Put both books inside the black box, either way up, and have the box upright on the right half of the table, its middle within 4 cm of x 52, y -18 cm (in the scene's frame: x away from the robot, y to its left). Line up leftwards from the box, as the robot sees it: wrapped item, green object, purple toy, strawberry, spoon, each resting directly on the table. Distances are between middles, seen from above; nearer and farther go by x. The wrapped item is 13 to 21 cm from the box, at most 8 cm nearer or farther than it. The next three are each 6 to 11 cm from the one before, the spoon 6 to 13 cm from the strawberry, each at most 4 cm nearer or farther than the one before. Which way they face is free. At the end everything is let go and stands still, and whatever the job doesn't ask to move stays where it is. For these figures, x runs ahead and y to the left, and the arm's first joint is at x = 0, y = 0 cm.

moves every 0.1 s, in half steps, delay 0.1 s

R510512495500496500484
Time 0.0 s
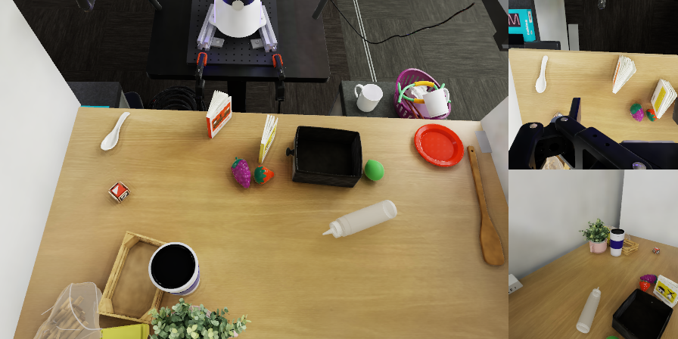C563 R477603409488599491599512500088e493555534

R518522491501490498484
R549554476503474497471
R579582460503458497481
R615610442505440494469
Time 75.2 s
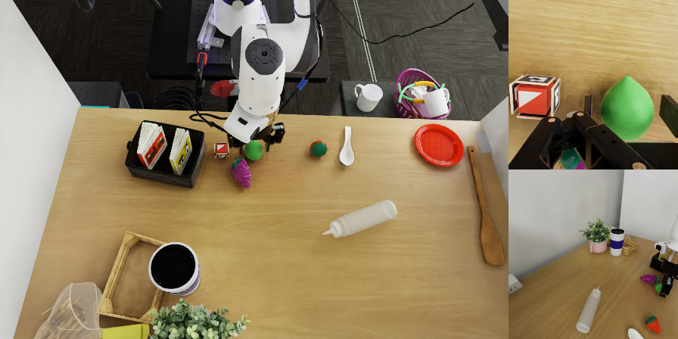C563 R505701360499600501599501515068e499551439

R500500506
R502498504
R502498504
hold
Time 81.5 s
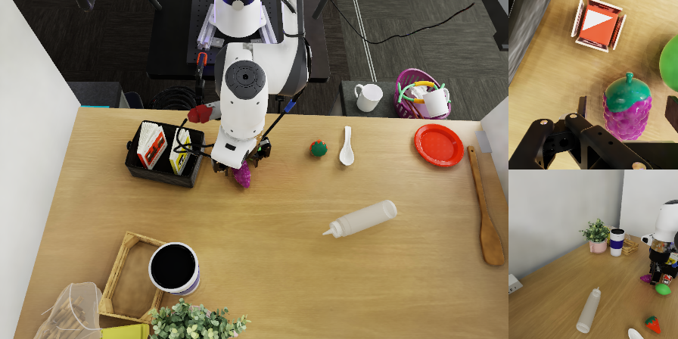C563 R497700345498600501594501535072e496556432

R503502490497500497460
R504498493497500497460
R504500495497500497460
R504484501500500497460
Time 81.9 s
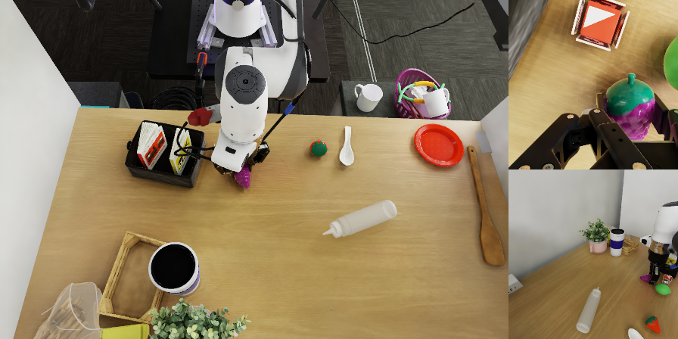C563 R497701345498600501594501535045e496557431

R503468505503500497460
R505428507504500498460
R504392508
R519364518501504498490
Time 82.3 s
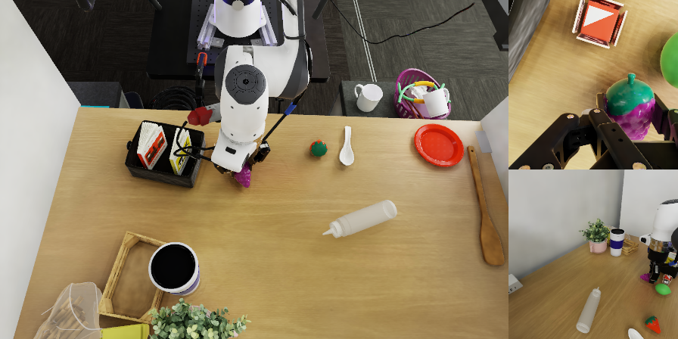C563 R497698344498600503594500535045e496555433

R534352531501508498490
R567374554498518499490
R594402572497524500490
R616458588494530500490
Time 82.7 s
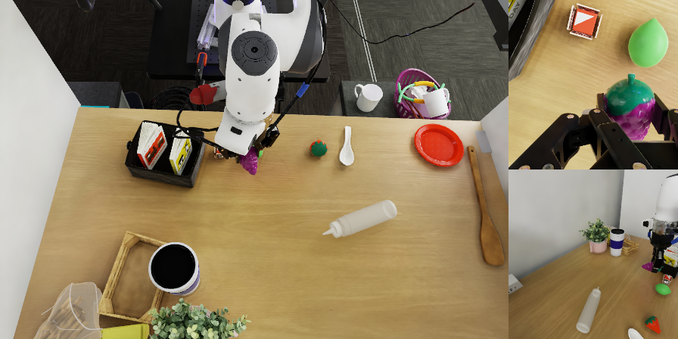C563 R502679345499600504595499532045e496548443

R624504601494532500490
R610554593494532500490
R594590577493530499490
R561608555493522499490
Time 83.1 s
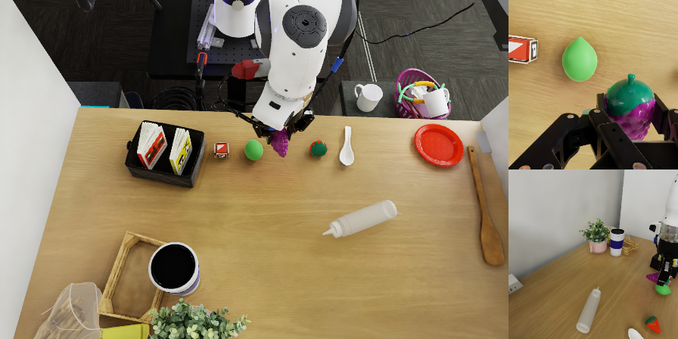C563 R521679357499600504598500518045e500545450

R538616535493516499490
R518598516493512499490
R507576504491508498490
R505550497490506497490
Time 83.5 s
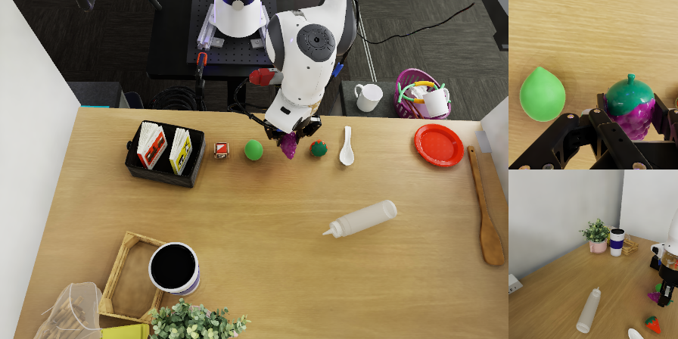C563 R527695363499600503599501512045e503548444

R505532497490506497490
R504520498491504498490
R504514501491504498490
R503508505496504499490
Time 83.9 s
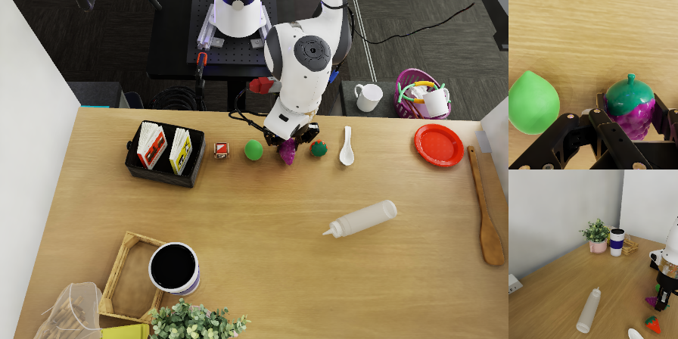C563 R527700362499600501599501512045e505551440

R501506508500504500490
R501502508500504500520
R502500507500504500520
R502500507500504500520
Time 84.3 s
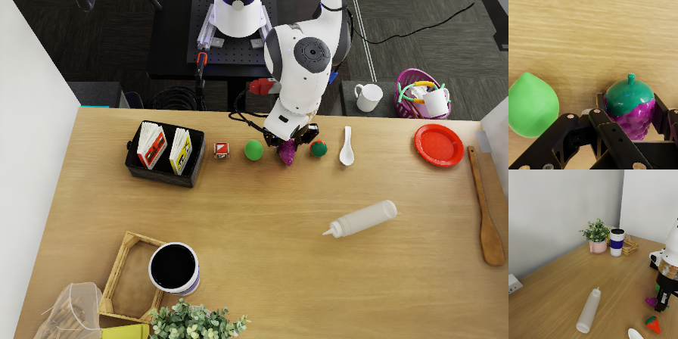C563 R527701362499600501599501512049e505552440

R502500507500504500512
R502500507
R502500507
R503498505
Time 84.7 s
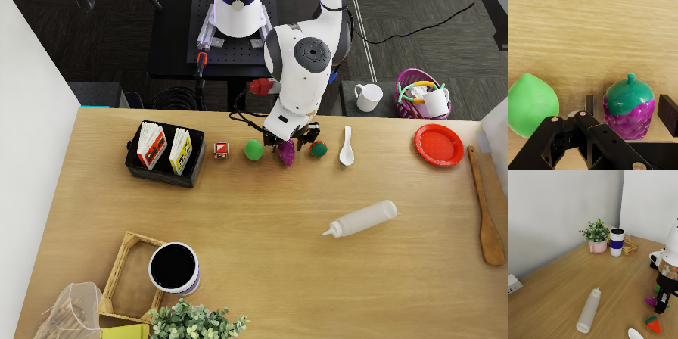C563 R527701362499600501599501511065e505552440

R503498505
R503498505
R502498507
R500498506
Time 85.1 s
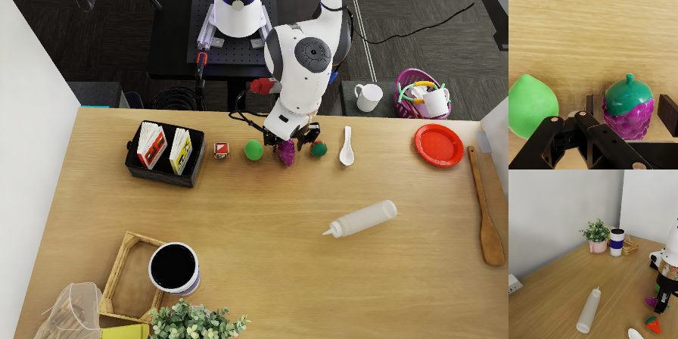C563 R527701362499600501599501510065e505552440

R500498506
R500498506
R500498506
R500498506
R499498504
R497498503
R497498500
R497496500
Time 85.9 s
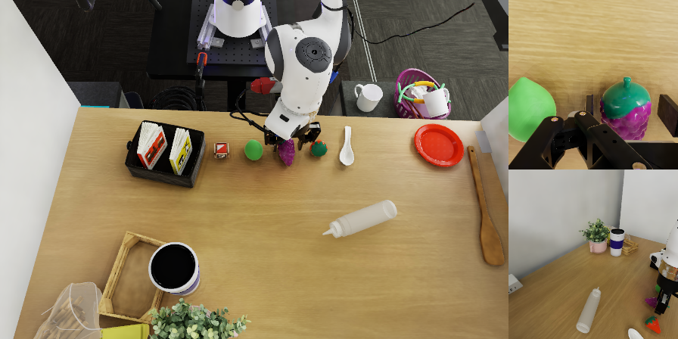C563 R527701363499600501599501510065e505551440

R497496500
R497496500
R497496500
R497496500
R498496499
R498496499
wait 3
R499482504501500498500
R498466506504500501500
R498428509
R498396509
R500370516
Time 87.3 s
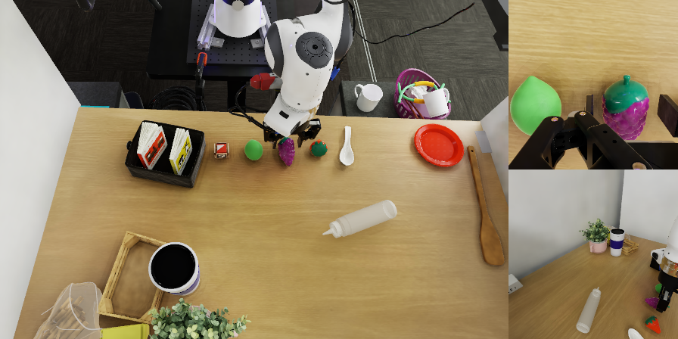C563 R527696364499600502600501510065e503549444

R499358526
R501356527501500498508
R501360527500500497508
R503376518498500496513
